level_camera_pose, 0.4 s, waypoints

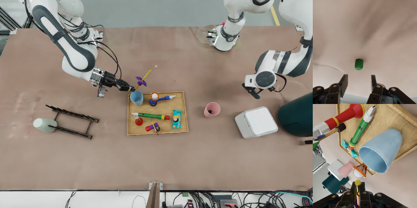R -148 757 369, 84 52 -14, -28 64 71, 7. L 665 842 452, 57 74 36, -57 4 82, 42. Camera 933, -2 94 34, 100 2 0
R463689342584552486472564571007 L666711363557574536443504582042

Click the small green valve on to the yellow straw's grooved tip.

R464692342584553486473563573000 L672716364558572538445500584042
